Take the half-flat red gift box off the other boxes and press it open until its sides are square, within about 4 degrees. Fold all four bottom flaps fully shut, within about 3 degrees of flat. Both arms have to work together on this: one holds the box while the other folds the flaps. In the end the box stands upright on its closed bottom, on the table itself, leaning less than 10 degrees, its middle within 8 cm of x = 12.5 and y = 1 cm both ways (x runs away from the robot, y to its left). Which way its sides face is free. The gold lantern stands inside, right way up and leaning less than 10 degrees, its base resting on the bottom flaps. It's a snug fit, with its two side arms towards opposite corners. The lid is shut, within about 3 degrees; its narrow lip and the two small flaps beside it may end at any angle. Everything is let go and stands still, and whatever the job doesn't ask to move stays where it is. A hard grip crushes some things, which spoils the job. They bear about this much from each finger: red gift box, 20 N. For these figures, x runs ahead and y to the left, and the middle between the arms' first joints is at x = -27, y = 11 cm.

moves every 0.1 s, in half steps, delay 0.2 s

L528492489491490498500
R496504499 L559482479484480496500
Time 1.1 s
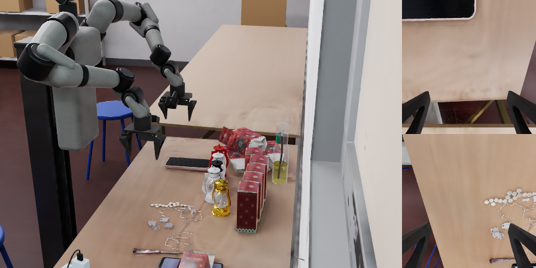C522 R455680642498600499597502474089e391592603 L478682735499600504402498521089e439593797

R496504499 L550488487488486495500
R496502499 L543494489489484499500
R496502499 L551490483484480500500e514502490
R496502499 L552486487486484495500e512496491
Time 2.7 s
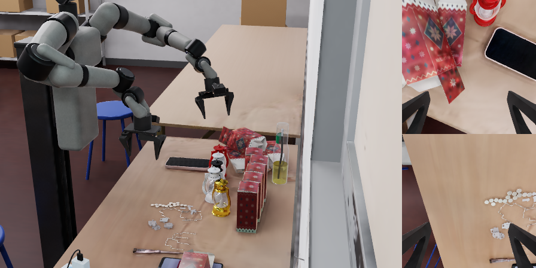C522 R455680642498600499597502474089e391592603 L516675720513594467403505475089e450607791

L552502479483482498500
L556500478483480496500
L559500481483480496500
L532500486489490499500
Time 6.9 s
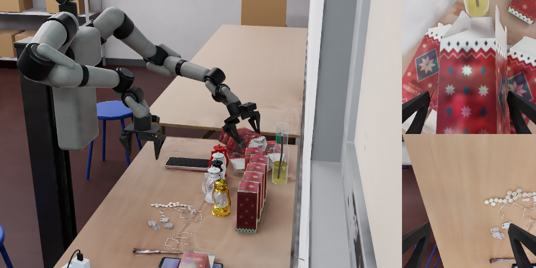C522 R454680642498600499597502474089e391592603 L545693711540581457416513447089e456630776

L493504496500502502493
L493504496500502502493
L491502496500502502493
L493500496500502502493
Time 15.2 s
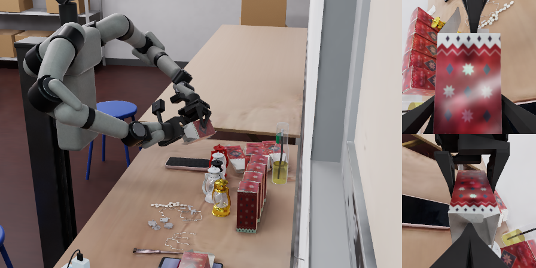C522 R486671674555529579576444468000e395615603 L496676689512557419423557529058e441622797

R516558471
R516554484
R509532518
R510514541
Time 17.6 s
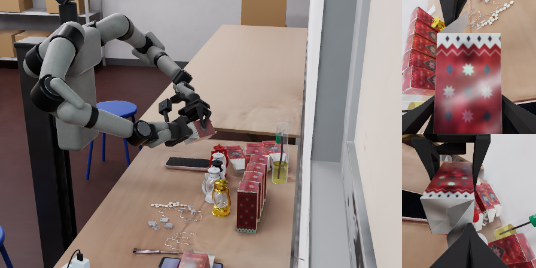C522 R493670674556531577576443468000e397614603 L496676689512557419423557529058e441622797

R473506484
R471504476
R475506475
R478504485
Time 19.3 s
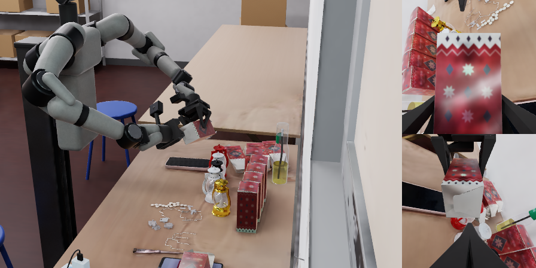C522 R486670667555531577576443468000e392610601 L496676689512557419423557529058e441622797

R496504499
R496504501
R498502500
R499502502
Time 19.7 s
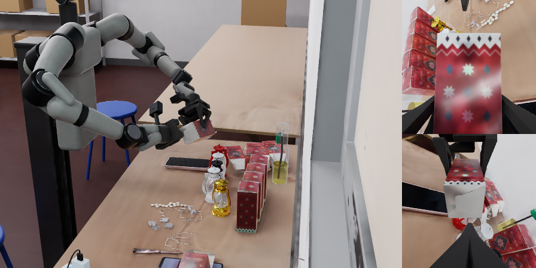C522 R486670667555531577577444468000e392610601 L496676689512557419423557529058e441622797

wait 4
R495486481493508512500 L498504492505508486500
R491472463487516524500 L494508485510516473500
R493458446484520527500 L488508476511520468500
R501452440481522523500 L489506474508520467500
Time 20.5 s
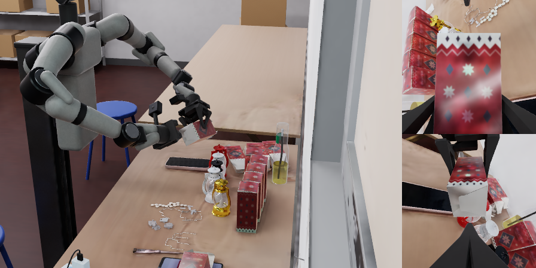C522 R483670665555539574581452465000e389605601 L496678689513560421430562535058e441622797

R496462450482522525500 L489502474508522467500
R495466456484522527500 L487502472508522467500
R500468459484520527500 L492502475510520467500
R501470465482520527500 L489502474508520467500
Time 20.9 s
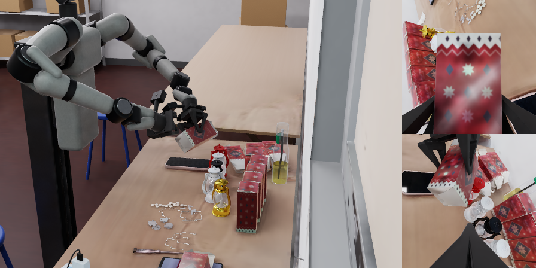C522 R482663656556557560583463457000e383591602 L495680685516563424451572549058e442625795

R507472471482520527500 L489500472508522467500
R511472477484520527500 L489500472508522467500
R518474483484520525500 L491502473508522467500
R519476495485520524500 L489504474508520467500
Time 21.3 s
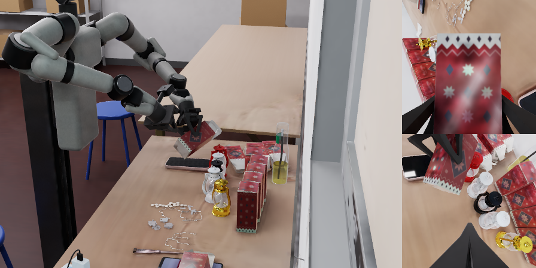C522 R482660648550575543582476448000e383585603 L493682681521565427477576561058e443627792

R521480503486518526500 L489504474508520467500
R527482501486520526500 L490504476508520467500
R531484500484520525500 L491502473508522467500
R530486505484520525500 L492504475510522467500
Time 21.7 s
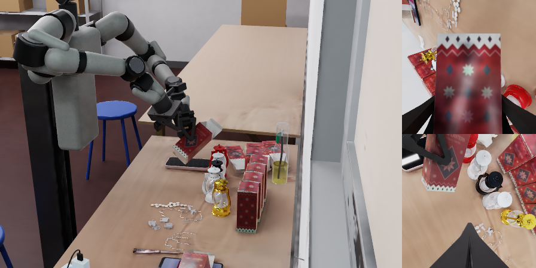C522 R484658647537588529577488438000e392585604 L491683677526565428504574568058e444629790

R531486507485518524500 L492506477510520467500
R531484507485518524500 L492506477510520467500
R527486510485518522500 L490508476511520468500
R524490515486516520500 L492506475511520468500
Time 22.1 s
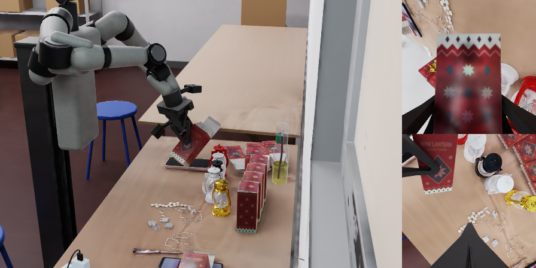C522 R487658646521597514569496427000e407587608 L490685673532564430530564571058e446630787

R517494518490514517500e561484545 L492506475510522467500
R513498517492512516500e550476545 L492508477510522467500
R508498516491510513500 L490510478511520468500
R505500521492508510500 L490512478511520468500
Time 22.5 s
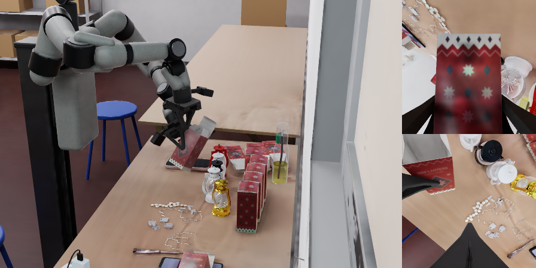C522 R489659648507600505561500420000e419588615 L488687669537561430553548570058e447632784

R496508526494506508500e524484531 L492514475510522467500
R496512526495504505500e518472532 L492516475510522467500
R494512526 L490518478511520468500
R498506532 L490520476511520468500
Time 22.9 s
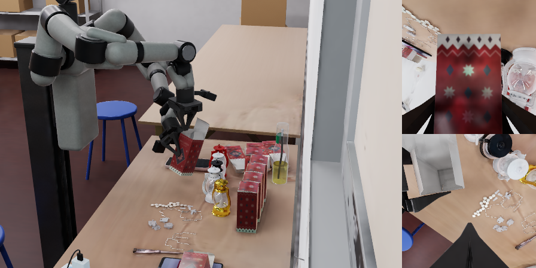C522 R487663652498600500556501417000e425586621 L487690665541557429571527564058e448633781

R489514530 L491522480510518473500
R489516523e502468524 L492520484507516480500e524478473
R493508522e501458529 L495514487506512484500e527468475
R505492513 L508498490501506489500
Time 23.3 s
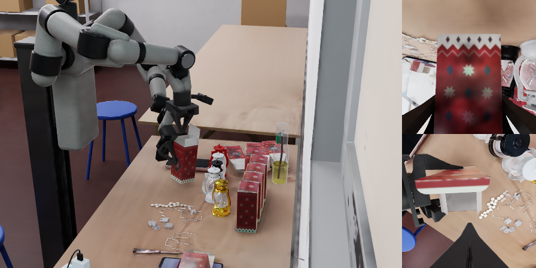C522 R484667658499600500556501417000e426584624 L484695661543555429582509556058e450634777

R514486507 L512494489498502492500
R511492501 L505508495e514482482
R508494500e499472521 L501514498501502496500e517476479
R508494500e500468525 L503508497
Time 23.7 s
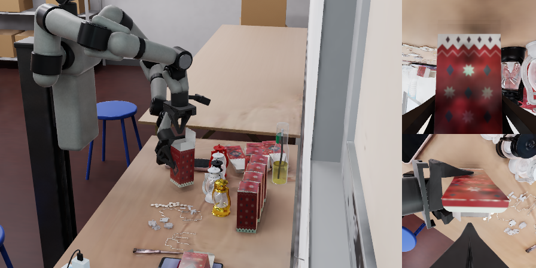C522 R483667660499600500557501418000e426579627 L484697660544553428584504554058e453630774

R509490502 L508500492
R510490506 L505504495e514482482
R502500500 L503506497e516476480
L506506499
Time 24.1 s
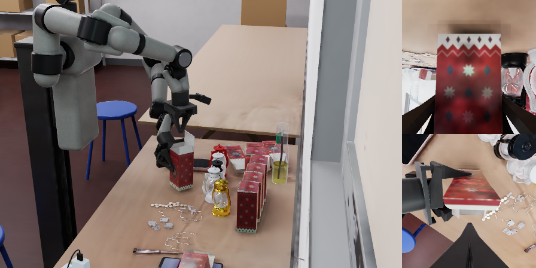C522 R484666659500600500557500418000e426576629 L484699660543553427585503553058e455628771

Re500482515 L510500498
Re500484515 L506500499e504492493
Le505492495
L504496499
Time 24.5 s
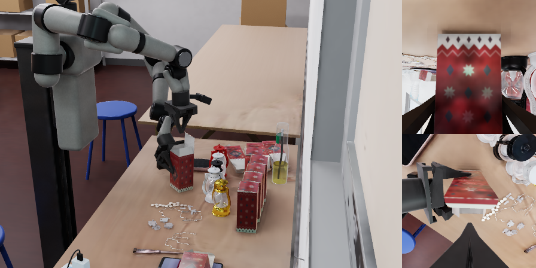C522 R484666659500600499557499418000e426575630 L484700660543553427585503553058e457626769

L504498499
L504498499
hold
hold
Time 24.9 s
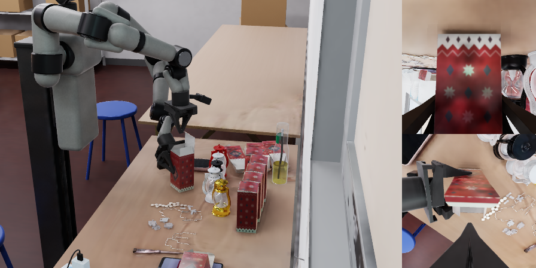C522 R485666660500600500557500418000e426574630 L484700660543553427585503553058e457625769

hold
R498502499
hold
hold
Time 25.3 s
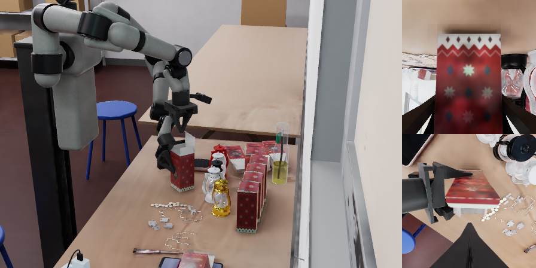C522 R485666660500600500557500418000e426575631 L485700659544553427585503553058e457625768

hold
R500532500
R500560500
R498570499
R495562497499500502516
R501548498498500499516
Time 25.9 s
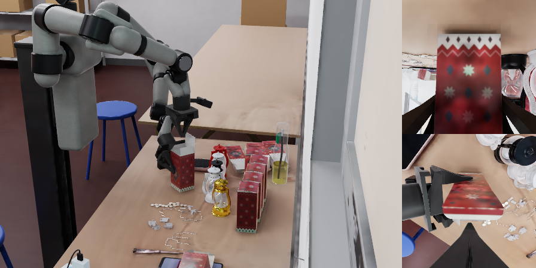C522 R485674660500600501556501417000e428577631 L485700659544553427585503553058e457625768

R504530499498500499536e512506514
R500520498498500500524e508498515
R500506502500500500531
R510496506501498498519
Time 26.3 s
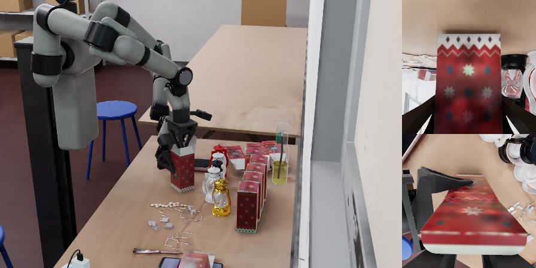C522 R484682659499600499556500417035e430581632 L484700660544553428585503553058e457625768

R508496506500500500511
R508494508
R523482517500498500495
R533470525500500500495e517486533
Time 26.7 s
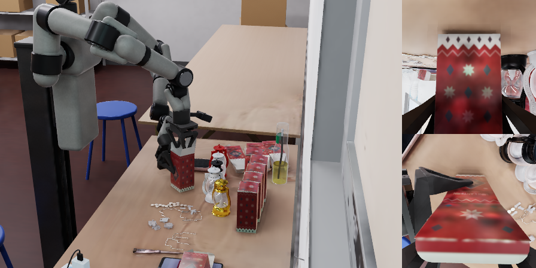C522 R485682660500600500556500417053e431581634 L484700660544553428585503553058e457625768

R548468533e523490544
R550474537
R532460511500494500500
R511442485500490500500
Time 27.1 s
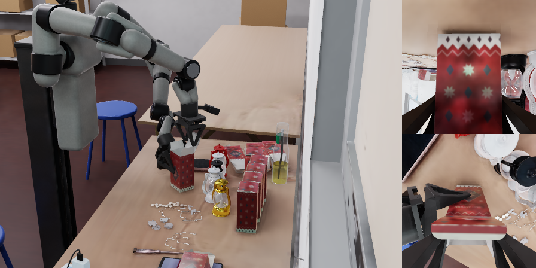C522 R494676665501600500555499416048e433578639 L484700660544553428585503553058e457625768

R510452448498482500500
R528466431497474497500
R532490428498468499500
R532500428498464500500
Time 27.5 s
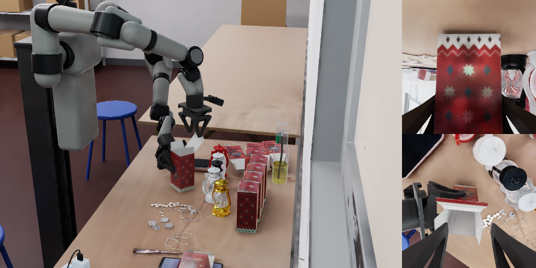C522 R497668660500600501566500425048e432575640 L484700660544553428585503553058e457625768

R518502448498478500500
R522496449500478498500
R529500443500468498500
R520502448498478499500
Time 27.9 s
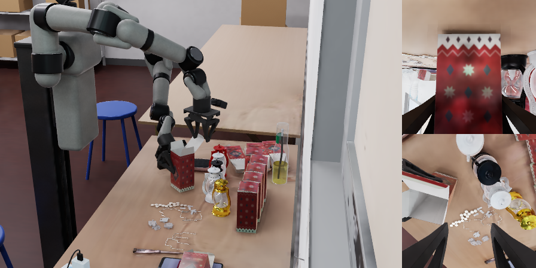C522 R502668650500600502580501441048e431574639 L484700660544553428585503553058e457625768

R519502444498480499500
R524506440498468500500
R518504450498478500500
R514510449498478500500
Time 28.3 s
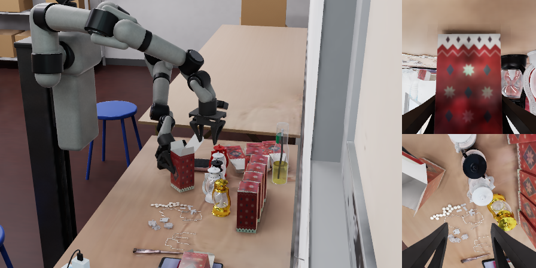C522 R508667640501600500591499459048e430575637 L484700660544553428585503553058e457625768

R519512446500470500500
R516510449498480500500
R512516456499484502505
R514518466500480502505e507530486
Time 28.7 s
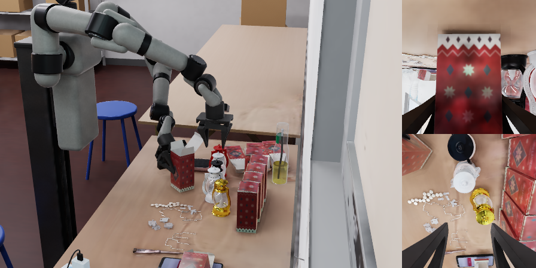C522 R512668629501600499596499473048e431578636 L484700660544553428585503553058e457625768

R514518466500482500500e509532485
R505514480500490500500
R500520484500496502500
R502520491
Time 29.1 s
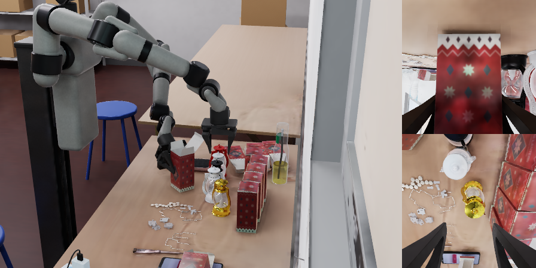C522 R514671624501600499599499485052e432582635 L484700660544553428585503553058e457625768

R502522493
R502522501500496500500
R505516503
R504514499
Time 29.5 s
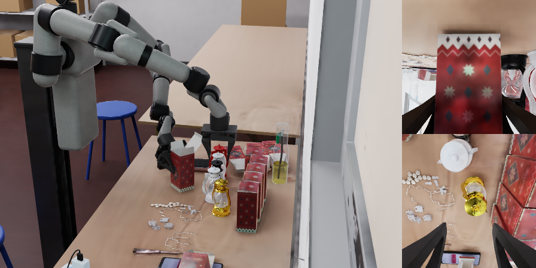C522 R514674622499600500599501486052e433584634 L484700660544553428585503553058e457625768

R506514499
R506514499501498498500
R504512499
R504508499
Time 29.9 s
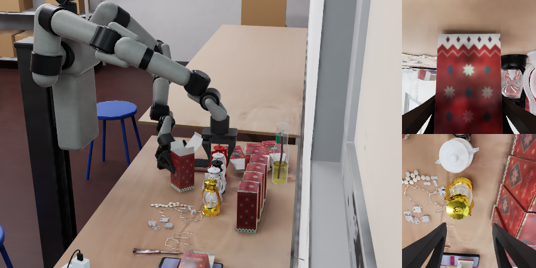C522 R514676622499600500599501487052e433586634 L484700660544553428585503553058e457625768

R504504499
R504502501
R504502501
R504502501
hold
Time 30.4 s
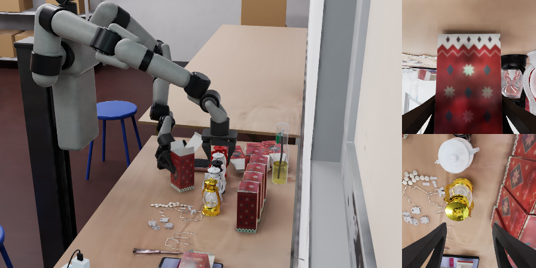C522 R514677622500600500599500488052e434586634 L484700660544553428585503553058e457625768

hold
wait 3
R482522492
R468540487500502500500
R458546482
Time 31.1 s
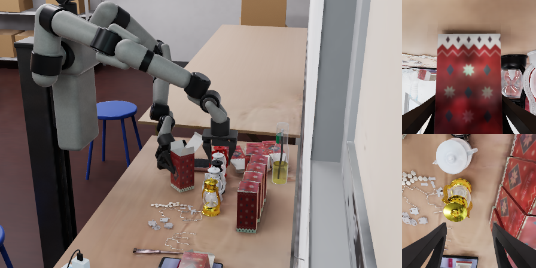C522 R515677622502600500599498488052e433587633 L484700660544553428585503553058e457625768

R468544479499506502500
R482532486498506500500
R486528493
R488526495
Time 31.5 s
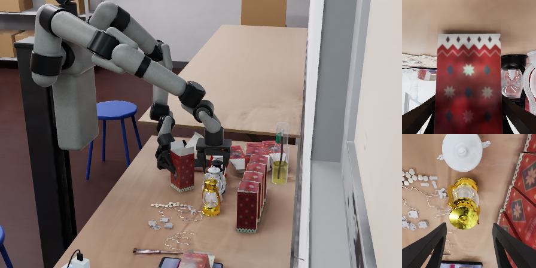C522 R510685620502600499599498487052e432589631 L484700660544553428585503553058e457625768

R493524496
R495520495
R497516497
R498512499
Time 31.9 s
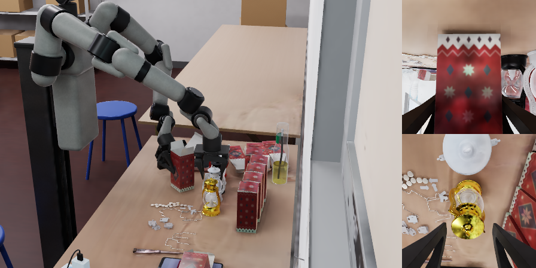C522 R509689619501600500599499486052e432591631 L484700660544553428585503553058e457625768

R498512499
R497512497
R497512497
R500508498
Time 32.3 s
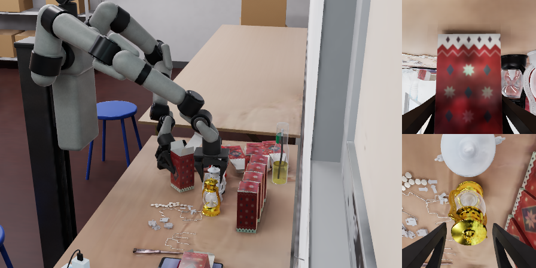C522 R508692619501600500599499486052e433592631 L484700660544553428585503553058e457625768

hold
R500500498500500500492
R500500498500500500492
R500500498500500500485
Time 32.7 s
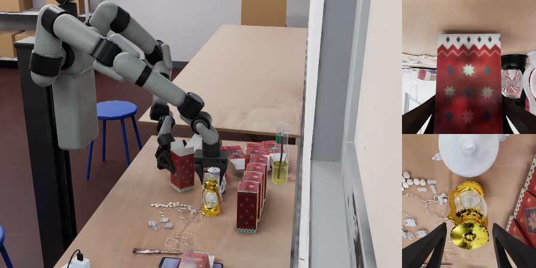C522 R508693619500600500599500486050e433593631 L484700660544553428585503553058e457625768

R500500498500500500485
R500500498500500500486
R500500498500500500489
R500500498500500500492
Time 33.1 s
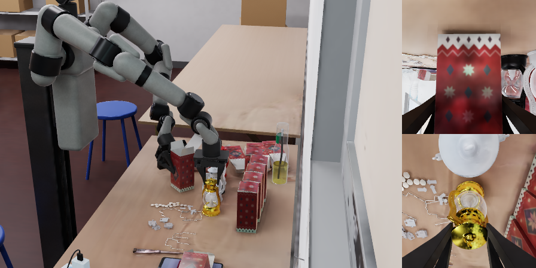C522 R508693619500600500599499486036e433593631 L484700660544553428585503553058e457625768

R500500500500500500492
hold
hold
hold
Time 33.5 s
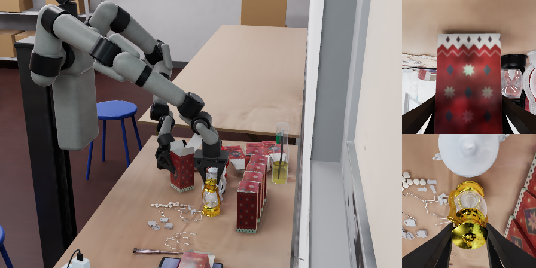C522 R508693619501600500599499486036e432591631 L484700660544553428585503553058e457625768

hold
R500456500
R500414500
R503380497
R505374488
R497384488
R493394496499504502490
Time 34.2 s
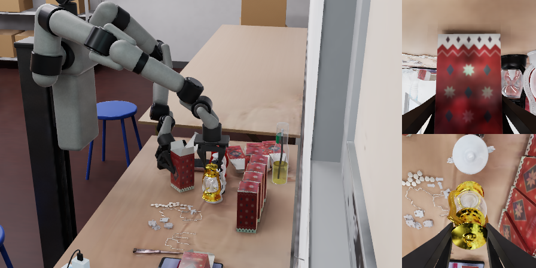C522 R509675620501600500599499487036e429583631 L484700660544553428585503553058e457625768

R492406510499510502490
R490416517497514503490
R482436533497518503490e477460506
R476452543495524503490e480464509
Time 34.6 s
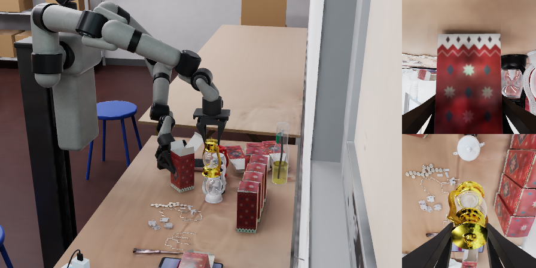C522 R508656621500600499598500482036e424572631 L484700660544553428585503553058e457625768

R473470558495530505490
R471480567493534506490
R481492548495520503490
R480498550495520503490
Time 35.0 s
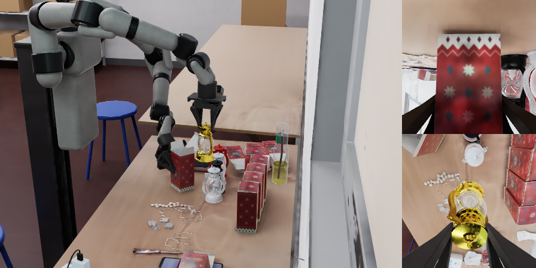C522 R503650630496600495592501461036e422566634 L484700660544553428585503553058e457625768

R472498554493532504490
R478496545495522503490
R480498559495518505490
R475496564493530506490
